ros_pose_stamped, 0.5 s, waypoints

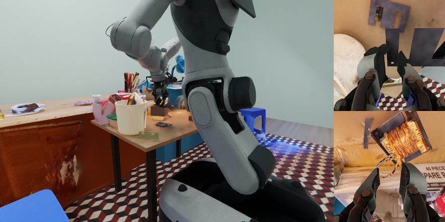R 367 -91 192, -5 2 -100, 13 99 1, 30. L 186 97 161, 15 -28 -95, -90 -44 -1, 13. Camera -515 811 352, 66 -71 -23, -74 -68 0
right_pose: {position: {x: 0.3674, y: -0.0910, z: 0.1917}, orientation: {x: -0.066, y: -0.997, z: -0.007, w: 0.027}}
right_gripper: {position: 0.0298}
left_pose: {position: {x: 0.1860, y: 0.0967, z: 0.1611}, orientation: {x: 0.837, y: -0.523, z: 0.141, w: 0.080}}
left_gripper: {position: 0.0128}

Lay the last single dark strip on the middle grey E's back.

right_pose: {position: {x: 0.3449, y: -0.1485, z: 0.1892}, orientation: {x: -0.254, y: -0.967, z: 0.002, w: -0.005}}
right_gripper: {position: 0.0310}
left_pose: {position: {x: 0.1856, y: 0.0974, z: 0.1602}, orientation: {x: 0.837, y: -0.523, z: 0.140, w: 0.080}}
left_gripper: {position: 0.0000}
